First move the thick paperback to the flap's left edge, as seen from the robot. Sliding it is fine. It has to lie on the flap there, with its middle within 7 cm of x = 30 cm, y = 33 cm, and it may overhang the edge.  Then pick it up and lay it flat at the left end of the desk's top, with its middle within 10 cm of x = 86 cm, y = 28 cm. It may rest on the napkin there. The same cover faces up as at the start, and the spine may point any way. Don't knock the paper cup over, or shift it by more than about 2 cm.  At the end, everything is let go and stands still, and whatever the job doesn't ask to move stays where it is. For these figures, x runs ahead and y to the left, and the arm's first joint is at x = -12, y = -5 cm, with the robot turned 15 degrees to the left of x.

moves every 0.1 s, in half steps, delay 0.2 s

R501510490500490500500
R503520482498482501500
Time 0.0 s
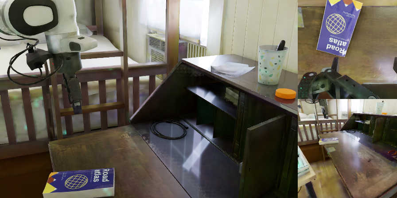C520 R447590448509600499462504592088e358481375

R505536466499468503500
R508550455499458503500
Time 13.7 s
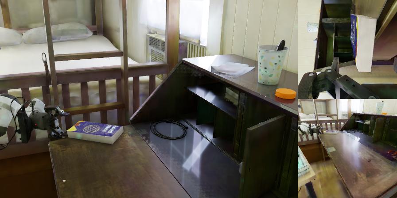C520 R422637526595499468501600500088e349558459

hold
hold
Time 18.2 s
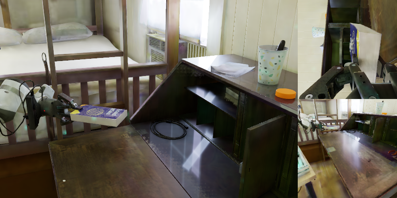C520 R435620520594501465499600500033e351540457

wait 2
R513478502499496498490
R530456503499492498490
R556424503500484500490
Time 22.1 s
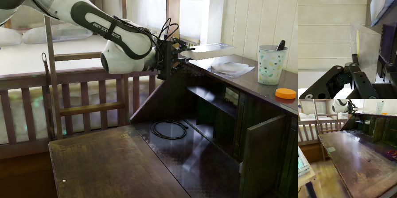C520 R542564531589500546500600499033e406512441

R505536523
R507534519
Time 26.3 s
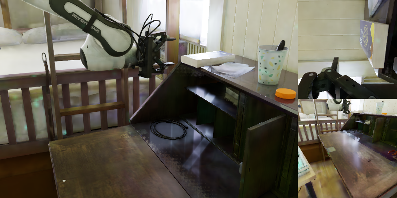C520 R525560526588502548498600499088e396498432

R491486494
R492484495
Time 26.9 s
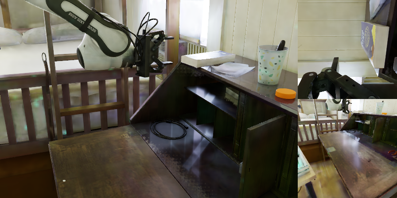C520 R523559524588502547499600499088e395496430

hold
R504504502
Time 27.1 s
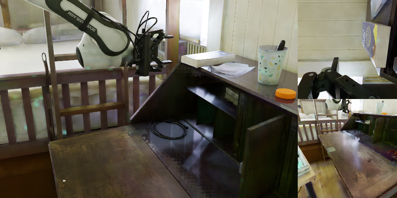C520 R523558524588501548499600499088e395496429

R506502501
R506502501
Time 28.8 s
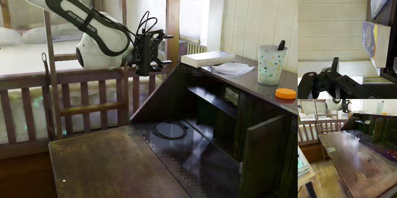C520 R523558524588501548499600499088e395496429

hold
hold
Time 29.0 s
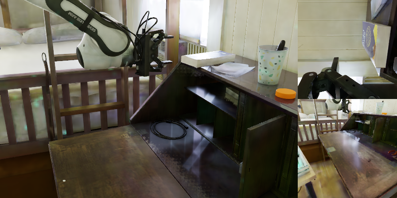C520 R523558524588501548499600499088e395496429

hold
hold
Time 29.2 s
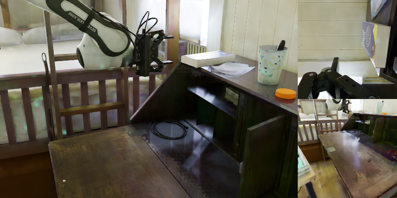C520 R523558524588501548500600498088e395496429

hold
hold
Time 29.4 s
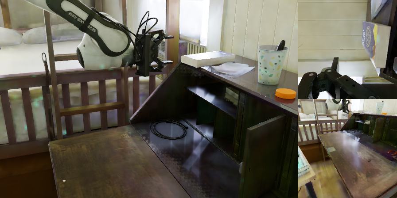C520 R523558524588501548500600498088e395496429

done
